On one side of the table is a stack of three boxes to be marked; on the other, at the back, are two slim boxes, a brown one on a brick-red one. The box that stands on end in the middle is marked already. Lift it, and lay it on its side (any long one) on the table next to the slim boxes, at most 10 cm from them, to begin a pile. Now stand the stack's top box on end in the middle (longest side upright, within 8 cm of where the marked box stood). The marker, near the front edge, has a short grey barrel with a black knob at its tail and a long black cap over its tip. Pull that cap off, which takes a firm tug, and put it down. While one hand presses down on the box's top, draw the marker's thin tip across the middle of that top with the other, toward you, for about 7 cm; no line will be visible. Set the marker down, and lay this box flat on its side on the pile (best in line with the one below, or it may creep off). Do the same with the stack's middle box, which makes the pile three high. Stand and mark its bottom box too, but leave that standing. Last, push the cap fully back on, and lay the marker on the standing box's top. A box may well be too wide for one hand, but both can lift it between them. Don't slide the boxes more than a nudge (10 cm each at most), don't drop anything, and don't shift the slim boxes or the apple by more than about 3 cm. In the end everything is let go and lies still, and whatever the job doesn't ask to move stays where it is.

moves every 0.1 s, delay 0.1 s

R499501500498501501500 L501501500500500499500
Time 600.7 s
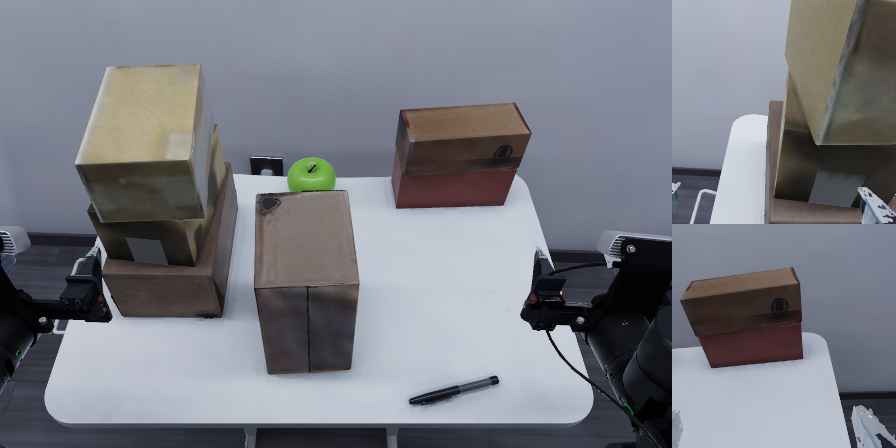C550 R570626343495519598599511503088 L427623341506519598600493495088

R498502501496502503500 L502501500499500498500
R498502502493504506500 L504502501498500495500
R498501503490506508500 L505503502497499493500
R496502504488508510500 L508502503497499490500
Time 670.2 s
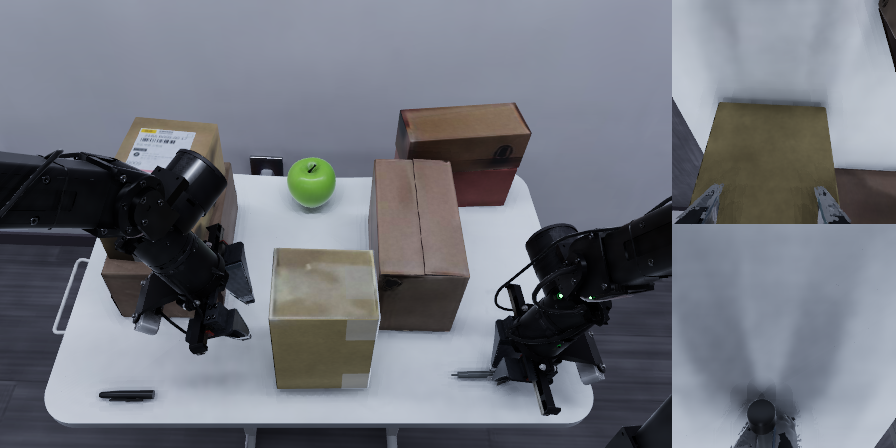C550 R557674330475597499502500400009 L477652338544590499499502600045

R499500496 L502499501
R499500496 L501499501
R499500496 L501498501
R499500496 L501499501
R499500496 L501499501
R500500497 L501499501
L501499501
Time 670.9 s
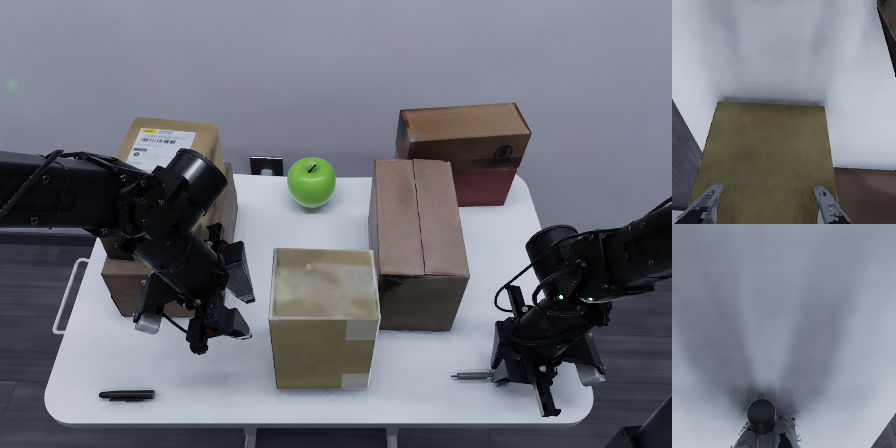C550 R557674329474597499502499400009 L477652338544590499499502600045

L501499501
hold
hold
R500500500500501500520
R500500500500500500520
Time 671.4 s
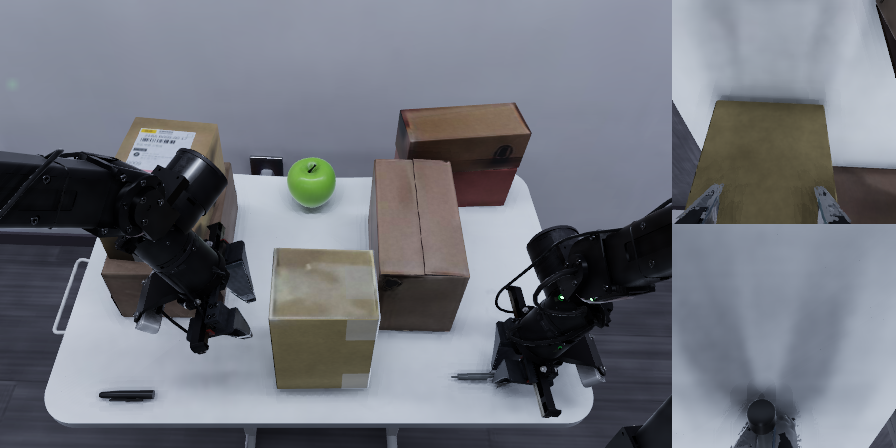C550 R557674329474596498502499400012 L477652338545589499499501600045

R500500500500500500515
hold
hold
hold
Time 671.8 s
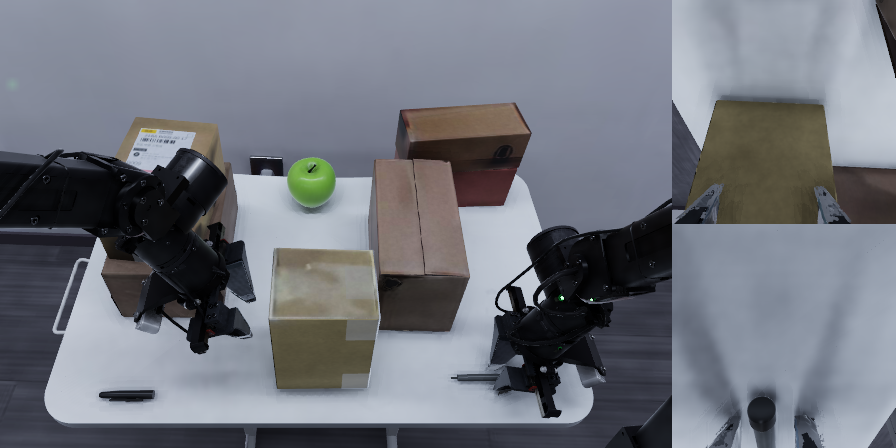C550 R557674329474596498502499400027 L477652338545589499499501600045

hold
R500494500
R500487500
R498480501503500501500
R496477502505500501500
R490480504511499502500
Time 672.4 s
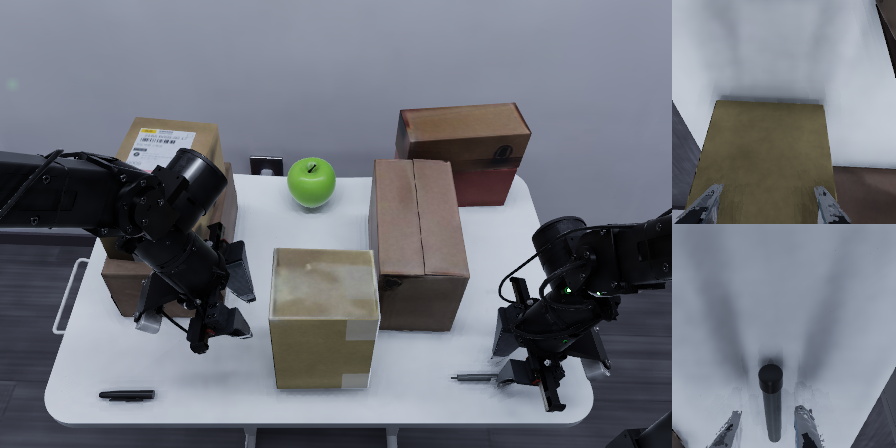C550 R556667330473596503502503400027 L477652338545589499499501600045

R484485506516498503500
R480488509519499504495
R477487514521499504495
R476486516522499504490
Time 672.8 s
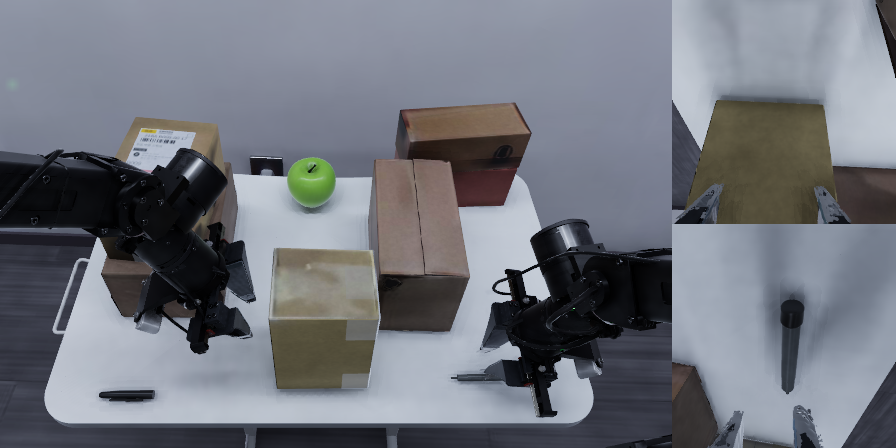C550 R549662331467592522505524403023 L477652338545589499499501600045

R475486517522500504492
R475486517522500504489
R476485518523500504493
R478484517522500505494
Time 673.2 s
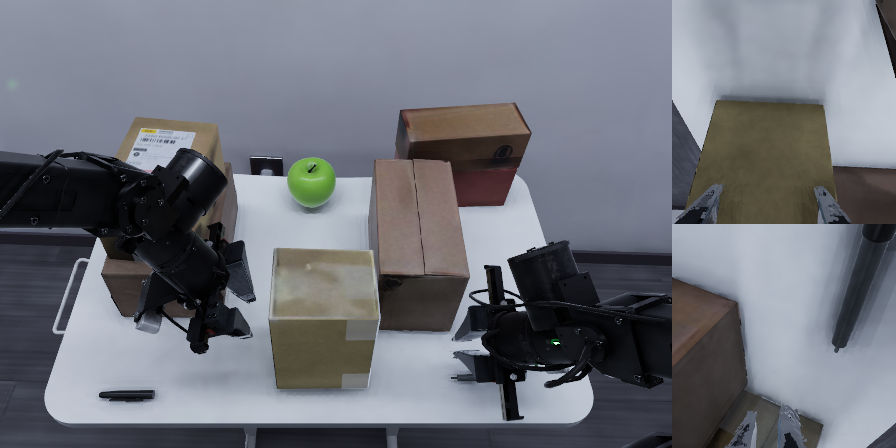C550 R538658334461580545505551414009 L477652338545589499499501600045

R480484515520501505500
R484485513516501504500
R487486512514501503495
R489488510512501502495
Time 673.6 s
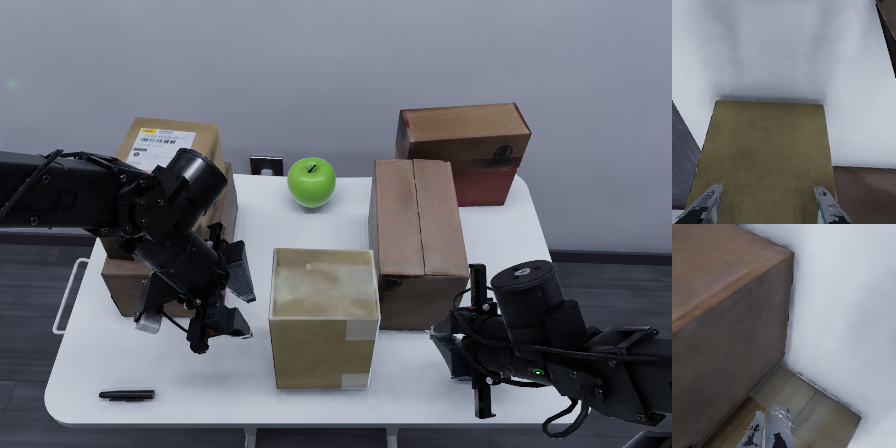C550 R533655337457570557504565424000 L477652338545589499499501600045

R491490508510501502500
R492490508509501502500
R493490508508501502500
R494491507507501502500
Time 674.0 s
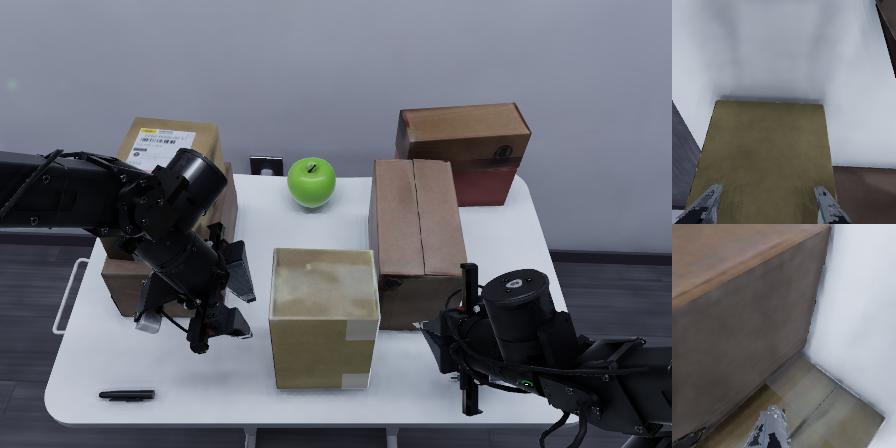C550 R530653337456565562503570429000 L477652338545589499499501600045

R495492506507501502500
R494492506507501502500
R495492506506501502500
R497493505504501502500
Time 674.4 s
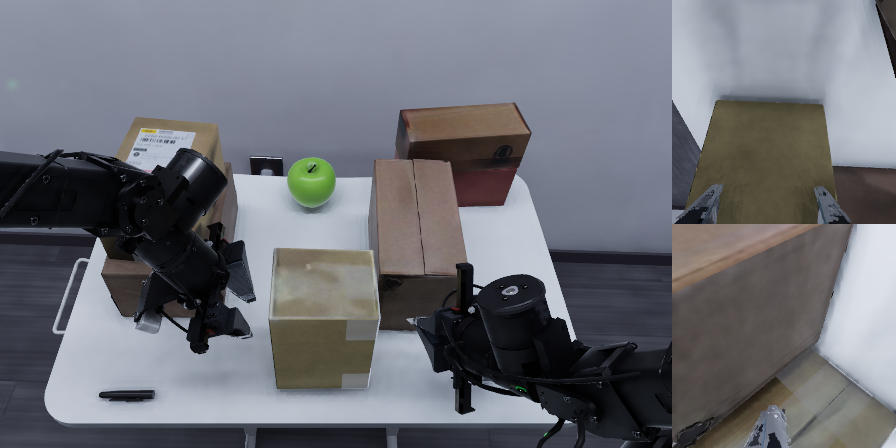C550 R528652338455561565503574433000 L477652338545589499499501600045

R499495504503501501500
R499496504
R499495504
R499495504
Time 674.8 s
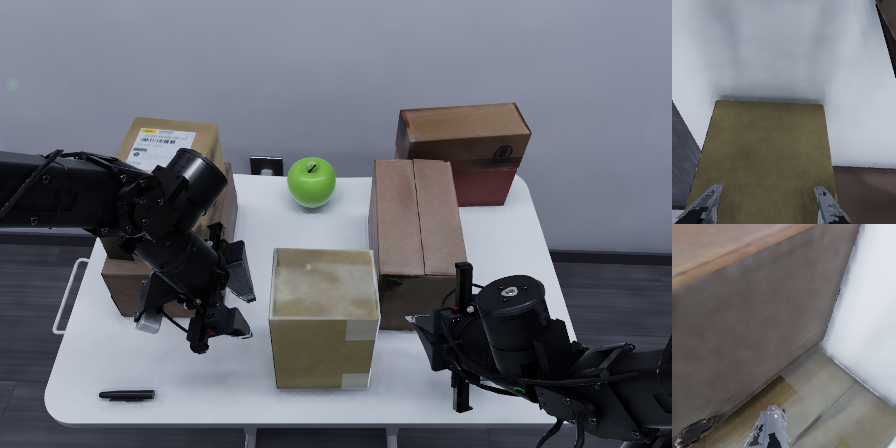C550 R528652338455560566502574433000 L477652338545589499499501600045

R500495504
R500496504
R499496503
R499496503
R500496504
R500496504
R499496503
R499496503
R500496504
R500496504
R499496503
R499496503
R500496504
R500496504
R499496504
R499496503
R499495504
R499495504
R499495504
R499495504
R494495504 L503499500
R488495504 L505499500
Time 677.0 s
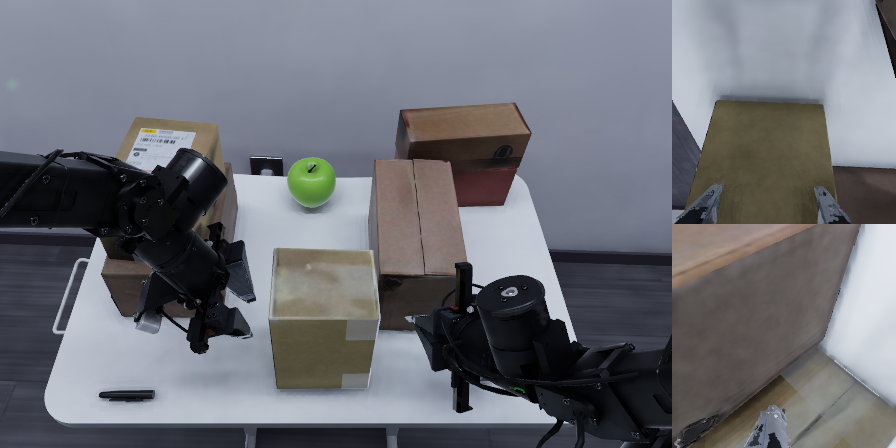C550 R527652338455561565503574433000 L478651338545589500499501600045

R478494505503502502500 L509500500
R471493506503502502500 L512501500
R473492507503502502500 L513502500
R477493507503503502500 L511502500
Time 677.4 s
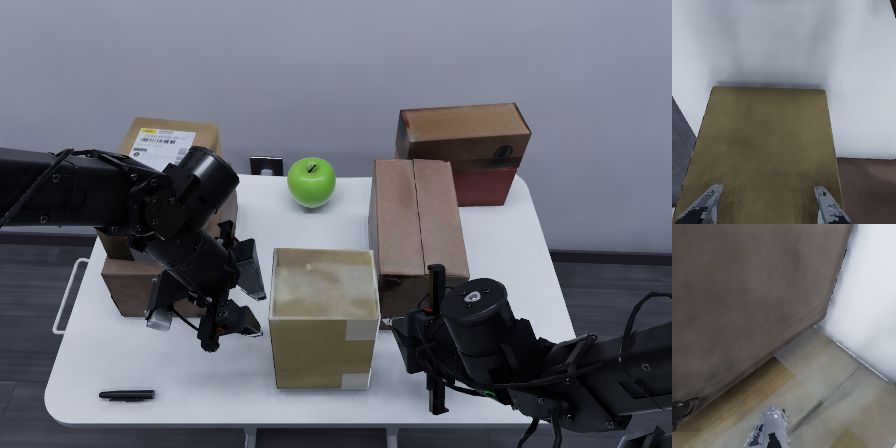C550 R518652338455561565504574433000 L482651338546589499500501600045

R482493503502500503500 L510500499498500499500
R485491501501498505500 L511498498498501496500
R485490498501495507500 L512496496498502494500
R482490496500493508500 L514494495497503493500
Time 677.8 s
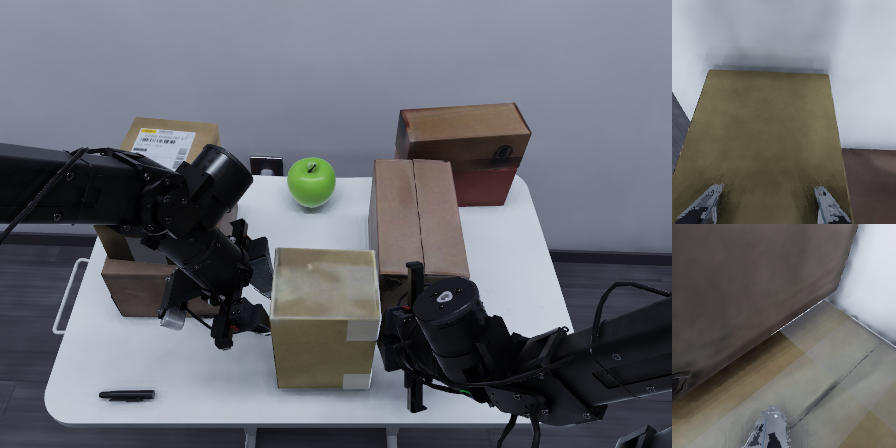C550 R515652338453560565503574433000 L484650338547588498501501600045

R480488496500493508500 L516493494497503492500
R478487495500492509500 L517491493497504491500
R478483495501492509500 L517487494497504490500
R478479496501492509500 L518484494497504490500
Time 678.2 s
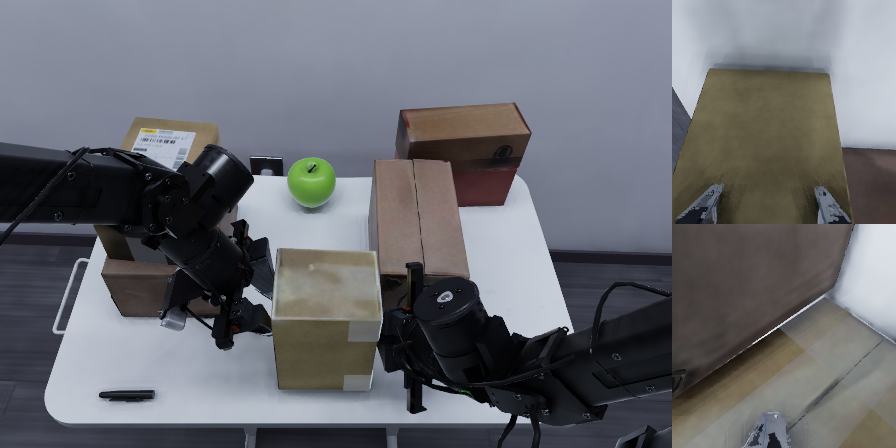C550 R514652337452561564503574432000 L485650338548588497501503600045

R479472496501492509500 L518476494498504490500
R479466497501493509500 L517470494498503490500
R479468497501493509500 L517472494498503490500
R479473496501493508500 L517477494498504491500
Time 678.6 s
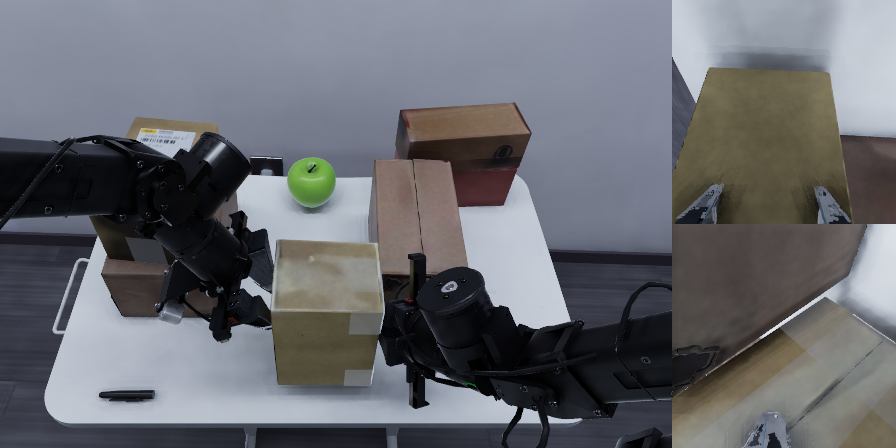C550 R514646337452560564503574432000 L485645338548588497500503600045

R479479496501492508500 L518483494498504491500
R479482496502492508500 L518487495498504491500
R479484497502493509500 L518489495499504490500
R479484497502493509500 L518489495499504490500
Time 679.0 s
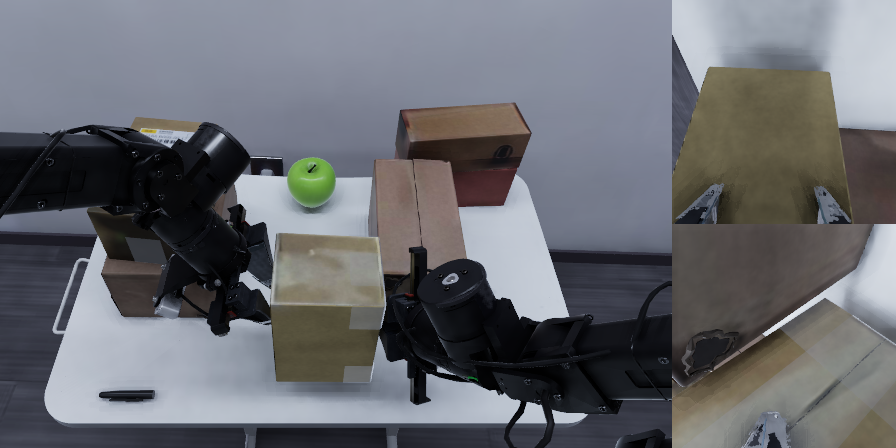C550 R514645337452561563503573432000 L485643338548588497501504600045

R479483497502493509500 L518489495499504490500
R479483497502493509500 L518489495499504490500
R479484497502493509500 L518490495499504490500
R479484497502493509500 L518490495499504491500
R478479496502493509500 L517485494500504490500
R477474496502493509500 L516480494502504490500
R475462495502493509500 L513469493506504490500
R473454494503492509500 L509461492510504490500
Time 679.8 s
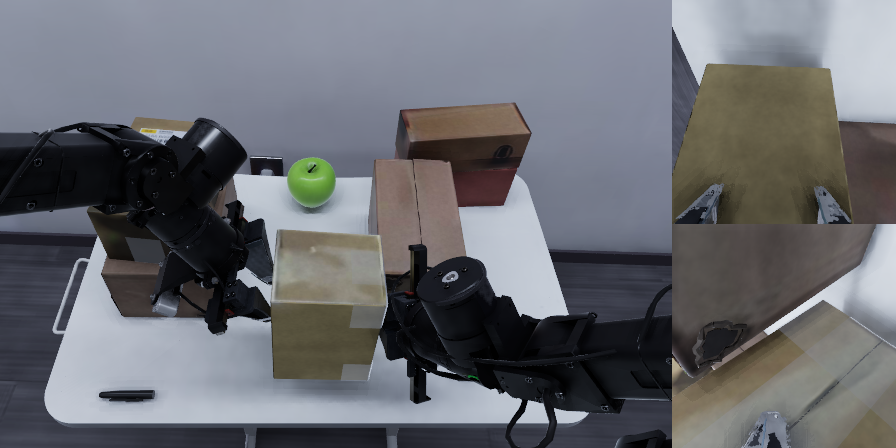C550 R514642337453561564503573432000 L484639337549587500501499600045

R471444494503492509500 L507453493515504490500
R470440494503493509500 L506449494518505490500
R472441496503493509500 L508450496520506490500
R474445498503492509500 L510453498520507490500
